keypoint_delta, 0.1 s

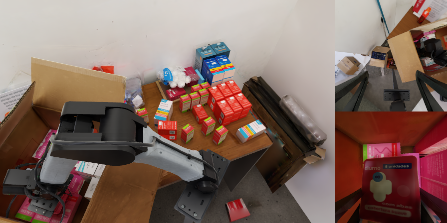R -378 713 183, -43 90 8, 26 4 96, 82. L -398 340 -88, -38 89 23, 51 0 86, 98. Camera 831, -1 81 58, 100 1 0

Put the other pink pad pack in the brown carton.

R490511502496494499489498491 L500500500500500500500500500
